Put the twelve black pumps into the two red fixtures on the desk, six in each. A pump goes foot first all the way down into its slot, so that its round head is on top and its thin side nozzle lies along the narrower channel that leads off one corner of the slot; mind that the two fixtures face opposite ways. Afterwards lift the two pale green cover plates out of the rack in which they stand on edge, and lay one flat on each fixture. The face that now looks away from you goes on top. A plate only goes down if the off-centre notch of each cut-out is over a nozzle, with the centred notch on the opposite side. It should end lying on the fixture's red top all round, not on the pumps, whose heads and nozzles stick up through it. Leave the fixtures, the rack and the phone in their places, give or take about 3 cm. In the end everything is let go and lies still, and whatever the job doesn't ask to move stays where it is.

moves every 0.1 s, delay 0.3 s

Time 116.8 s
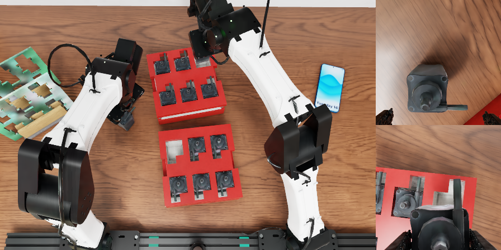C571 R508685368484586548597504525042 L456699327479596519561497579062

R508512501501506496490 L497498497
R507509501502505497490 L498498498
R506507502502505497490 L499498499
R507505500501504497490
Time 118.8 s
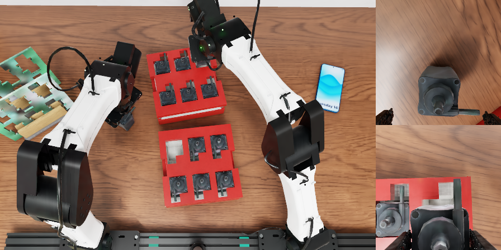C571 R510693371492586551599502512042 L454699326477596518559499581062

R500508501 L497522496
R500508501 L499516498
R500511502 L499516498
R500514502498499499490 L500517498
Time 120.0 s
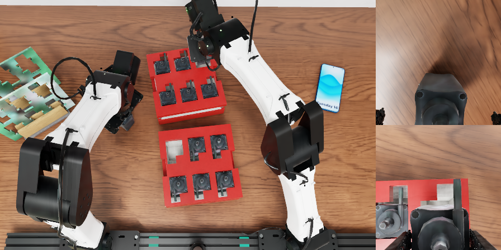C571 R510692371495585553599499512042 L453706326477595520558497581075

R500515500497499498490 L501513498497501501500
R500514500 L501513498497501501500
R500508500 L501513498497501501500
L501512498497501501500
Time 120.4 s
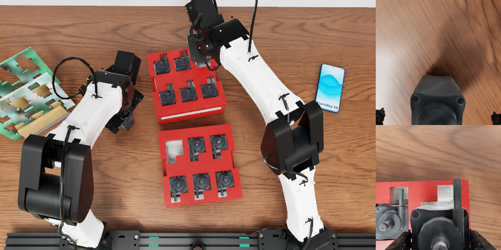C571 R510694371495585553599499512042 L453707326477595521558496581075

L501508498
L501504498
hold
hold
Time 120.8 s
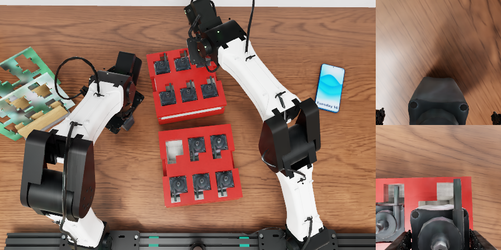C571 R510696371496586551599498512042 L453710326477595519558498581075

hold
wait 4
R500506500 L500500500500500500460
R500513499501501501490 L500500500500500500460
R501522499 L500499500500500500460
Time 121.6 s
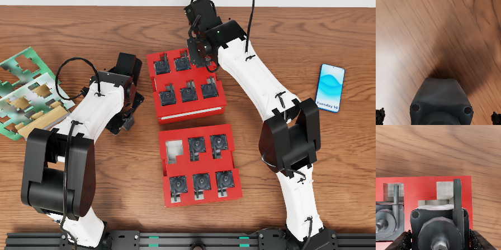C571 R510696371496586551599497513042 L453710326476595518558499581075

R503530494 L500499500500500500460
R503527495 L501487504501500500460
R503527495 L502475509503500499460
R502521496 L502464510504502499490
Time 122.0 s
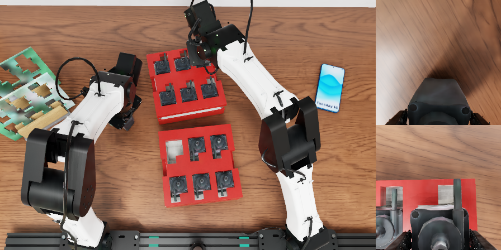C571 R510700372495585552599498513042 L453710326476595518558499581042

R503518496 L503455514506505499490
R502514496498501499522 L504454512507513499490
R502513496498501499522 L504454511508520498490
R502508497499501499519 L507455508507525498490
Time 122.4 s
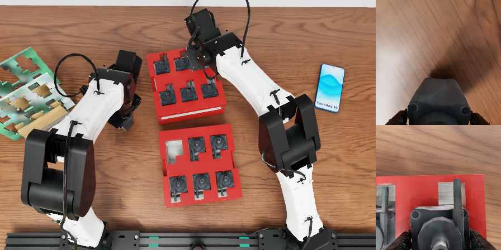C571 R510706372495585553599498513042 L453707325476596515559502581042

R502505497 L510457505506528498490
R500491500500501500500 L514465500504529498490
R499478503501501501500 L515471494503529498490
R498464504 L519474491502530498490
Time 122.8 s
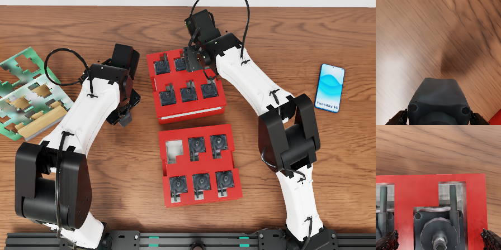C571 R510706372495585553599498513062 L453699326479595521573501568042

R499458503 L520477488502530498490
R500461501501501502500 L521480487501530497490
R500463501501502504500 L522482486501529497490
R503478496497504510493 L523483486502529497490
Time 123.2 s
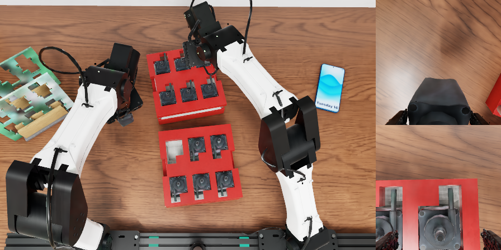C571 R510697372495585552599498513062 L457693324487595527591501542042

R505493491492507515493 L523483486502530497490
R508497488489510520500 L523482487502530497490
R510493486489511523500 L523482487502530497490
R508487483489511524500 L523482486502529497490
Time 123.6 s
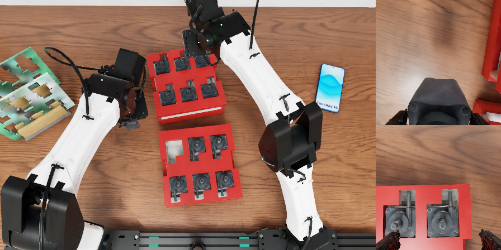C571 R509688372491585552599503512058 L462691320494596529598501517041

R504477482490511526500 L523483485502529497490
R502471482491511527500 L522483485502529497490
R502471481490511527500 L523483485502530497490
R502473480489511526500 L523483485501530496490
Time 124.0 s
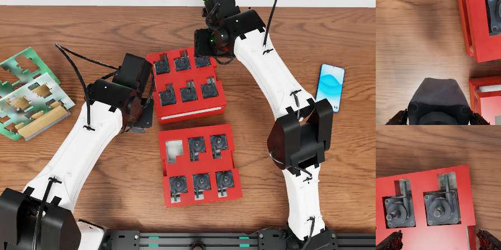C571 R513690369478589541597524499056 L468688317504596529599501485041

R502475479488510526500 L523482485501530496490
R502475478488510526500 L524481486502530496490
R503474477488510526500 L525478487503530495490
R503472476487509525500 L526476488504530494490
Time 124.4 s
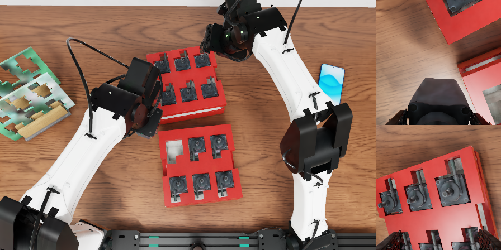C571 R515685365462586534588545485056 L473686313511596525590501457041

R503471475486509525500 L526474490504529494490
R503471473485508525500 L527471491505530493490
R503472471484508525500 L528470492505530493490
R503471471484508524500 L528472491505530493490
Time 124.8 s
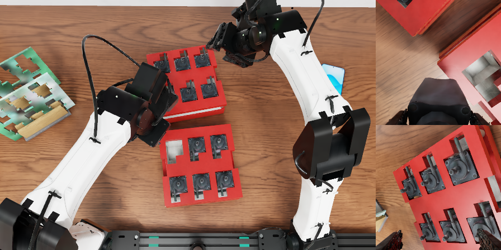C571 R517680361449581529576558472056 L478686309516597519576500435041

R504470470484508524500 L528473491504530493490
R504469470484507524500 L527479491503530493490
R505469470483507524500 L527486491503529493490
R505470471483506523500 L521496493502529494490
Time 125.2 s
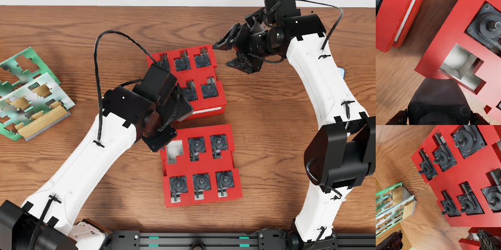C571 R519674355434572522559568456056 L484683306522597513554499416041

R504472472484505522500 L516501496501526494490
R502476474487504518500 L512503498501522494490
R500481480491502513500 L510505498500515494490
R499485485494501508500 L508506497499510495490
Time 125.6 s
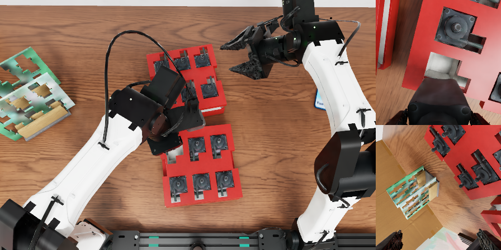C571 R522668350422561518541570442056 L490682304526596507529499404041

R499489488497501506500 L507506497499506495490
R501491489498501504500 L506505498499504495490
R501491490498501503500 L505505498498503495490
R501491491499501503500 L506504498498503495490
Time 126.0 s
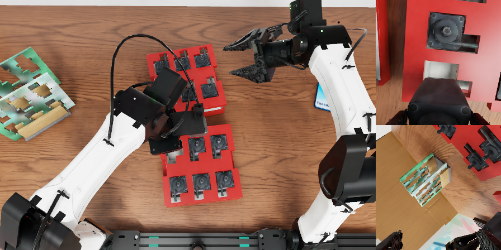C571 R522665347417554515533568435056 L491685304528596504514500401041

R501492493 L506504499499502495490
R500496495 L505501499499501495490
L505498498499501495490
L505496499499501495490
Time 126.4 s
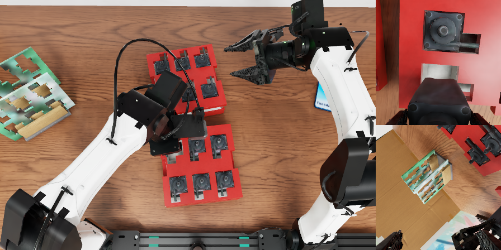C571 R522663345416552515531568434056 L491688304528596503511500401041

L505495499499500495490
L506495499499500495490
L506495500499500495490
L505495500499500496490
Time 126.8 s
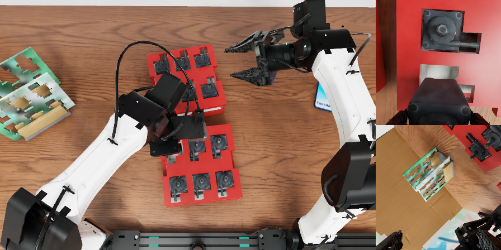C571 R522662344415551515530568433056 L491689304528596503509500400041

L503495501500500497490
L502496501
L501496502
L501496502
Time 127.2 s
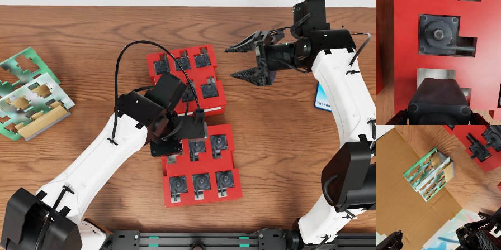C571 R522662344415551515530568433056 L492689303531595501509498400041

L500496502
L501497502
L501497502
L501497502
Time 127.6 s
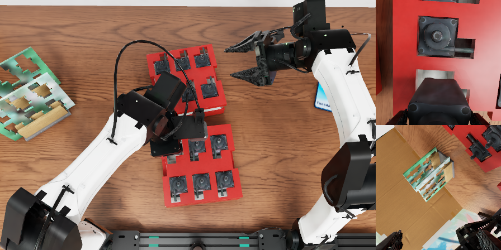C571 R522662344415551515530568433056 L492689303532595501509498400041

L501497502
L501497502
L501497502
L500497501
L500498501
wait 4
L501501502
L502502504
L502504503
L501506502
L500510500498500502490
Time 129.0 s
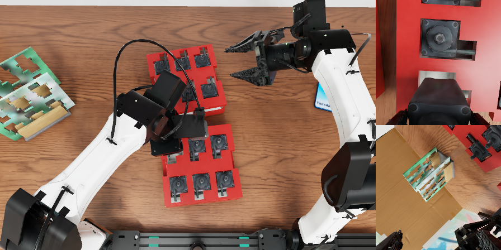C571 R522662344415551515530568433056 L493688304532595502509499400041

L499513500497500503490
L499516500496500504490
L499519499495500504490
L499521499494500504490
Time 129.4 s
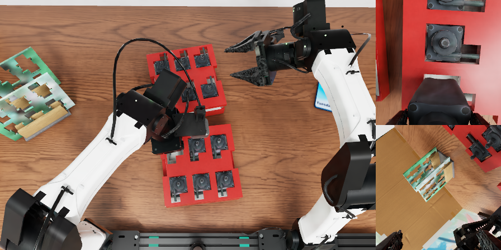C571 R522662344415551515530568433056 L494688305533594504509501400041

L499519499495500504490
L499516498495500503490
L499513498496500503490
L499512498496500503490
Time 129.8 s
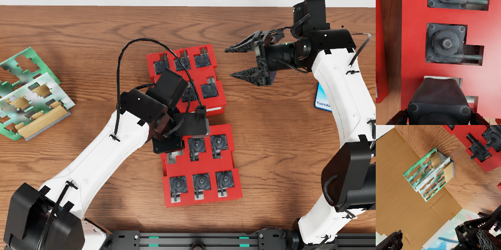C571 R522662344415551515530568433056 L494690306532595502509499400041

L499512498496500503490
L499511498497500503490
L499508498498500502490
L499505498
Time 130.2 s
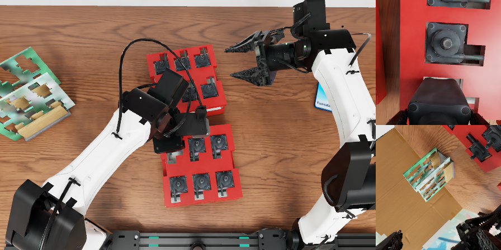C571 R522662344415551515530568433056 L494691306531595501509498400041

L499504498
L499504498
L499503498
L499503498
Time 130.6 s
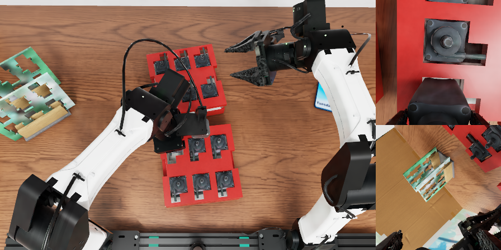C571 R522662344415551515530568433056 L494693306530595500509497401041

L499503498
L499503498
L499503498
L499502498
L499501498
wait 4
L499507498502501499490
L498514495504501497490
L498519495503501498490
L499516496503501498490
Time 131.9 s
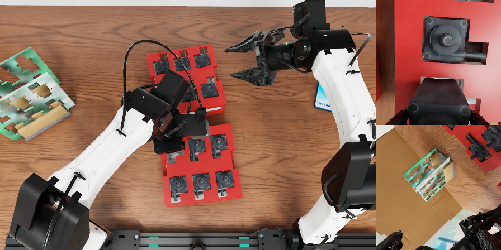C571 R522662344415551515530568433056 L493694306530595500509497401041

L501513500503501498490
L500514499
L500510499
L500509499
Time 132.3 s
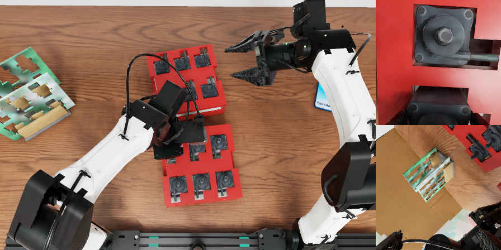C571 R522662344415551515530568433056 L493703304531595501509498400041

L500508499500500500522
L499507498499500501522
L499504498499500501519
L500503490495501501500
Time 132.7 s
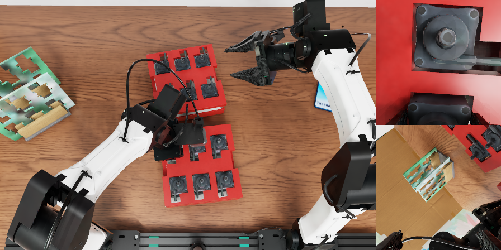C571 R522662344415551515530568433056 L493704305533594503509500400043

L502489494497501500500
L505476498498501499500
L505463499
L509450507503501496500
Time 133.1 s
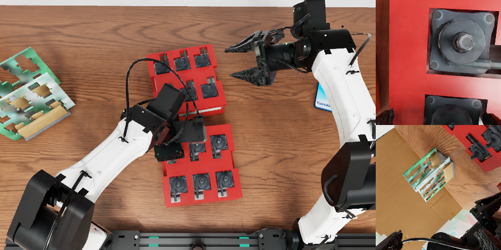C571 R522662344415551515530568433056 L493704307532594507510504401061

L506447507505498494500
L502448506507496492500
L491460503508489491490
L481472500507482491490
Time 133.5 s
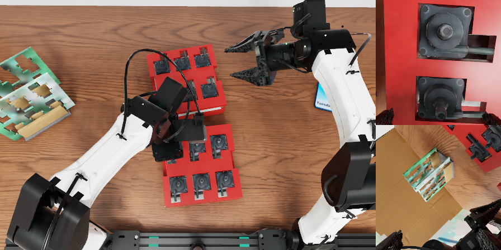C571 R522662344415551515530568433056 L492695305529596502510499400062

L473479500507477491495
L471485501507476491500
L470486505507475491500
L469486506508475491500
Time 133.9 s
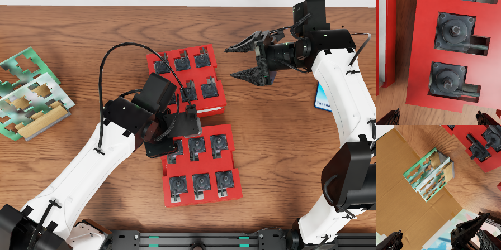C571 R522662344415551515530568433056 L487686305535593514523506403053

L469488506508475492500
L468489506508475492500
L466491506508474493500
L465492506508474493500
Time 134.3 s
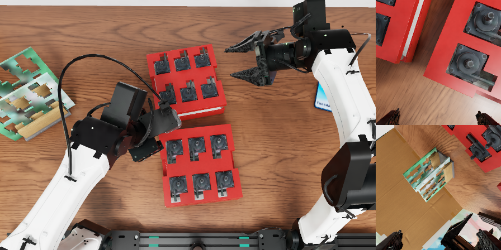C571 R522662344415551515530568433056 L478683306537588530545511411053

L464492506508474493500
L463493506508474493500
L463494506508474494500
L463494505508474494500
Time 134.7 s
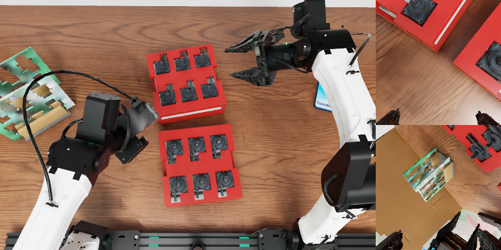C571 R522662344415551515530568433056 L468681307534582547567514427053

L461495504509474494500
L460495503509474494500
L459495502509475494500
L459495502509475495500
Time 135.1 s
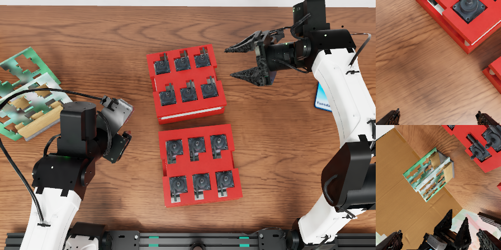C571 R522662344415551515530568433056 L455679309522573564586515452053

L459496500509475495500
L459497499509475495500
L457496498510474496500
L456496497510474496500
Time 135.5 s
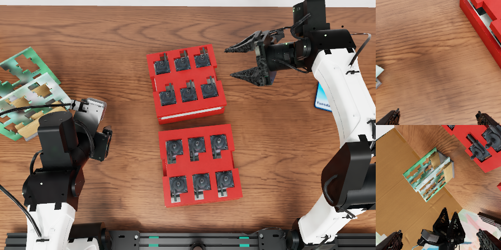C571 R522662344415551515530568433056 L444679310510566574596514474053

L454496496510474496500
L453496495510474496500
L453497494510475497500
L453497493510475497500
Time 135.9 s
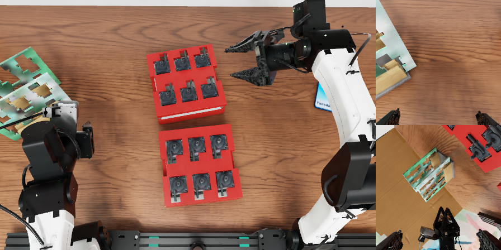C571 R522662344415551515530568433056 L431678309492557582599512502053

L467498493507482498500
L466500494506483498500
L461500495507482498500
L464500495506483498500
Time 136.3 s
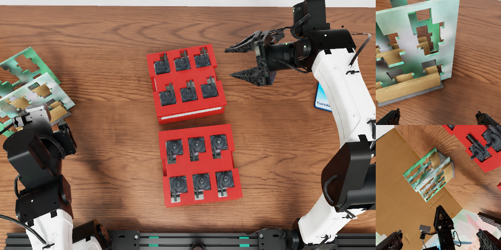C571 R522662344415551515530568433056 L416677308470547583595507530053

L467506498503486498500
L470506502503488499500
L471505503503489499500
L477506501502491499500
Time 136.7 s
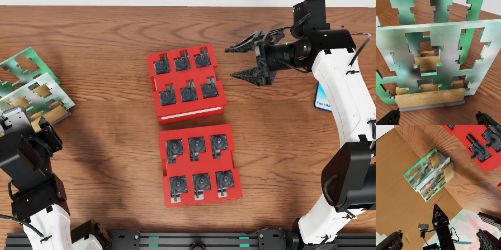C571 R522662344415551515530568433056 L405677308458542581589503545053

L482504503502493499500
L486504504501495500500
L488504504500496500500
L489502503501497500500
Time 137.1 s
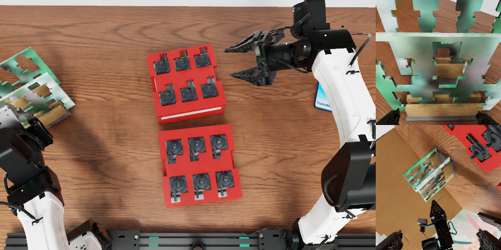C571 R522662344415551515530568433056 L398679311452540578586501551053

L489500503501497501500
L489499504501497501500
L490499505
L491496503
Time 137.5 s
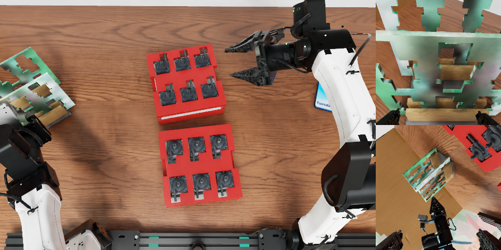C571 R522662344415551515530568433056 L396682312452541577585501553053

L492493502502498501500
L492490501503498502500
L493490501503498502500
L494491501502498501500
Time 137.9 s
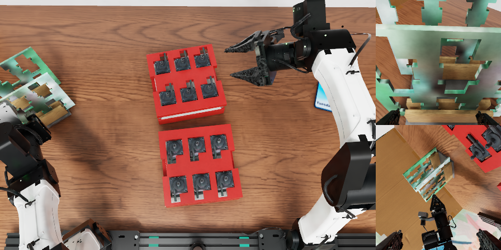C571 R522662344415551515530568433056 L396684313452542577585501553053

L494492501
L495492501
L496491501
L497492501
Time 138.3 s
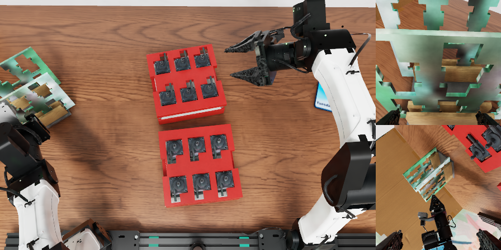C571 R522662344415551515530568433056 L395684313451541577585501553053

L498495501
L499498500
hold
hold
